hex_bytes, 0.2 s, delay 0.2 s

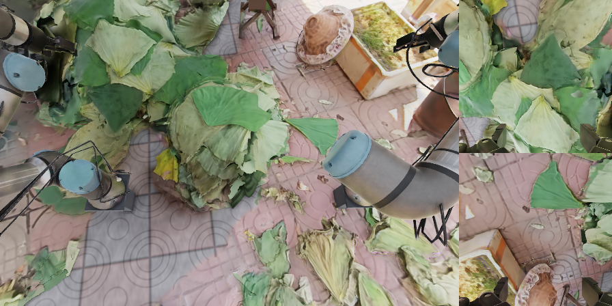R 606 603 665, -4 89 46, -100 -4 -1, 88. L -577 600 657, 4 88 48, -100 5 0, 87. Camera 1196, -1 91 42, 100 1 0

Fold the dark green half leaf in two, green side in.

8FF979A026DC8B18E51DA8BB6739CB8F48696CD018
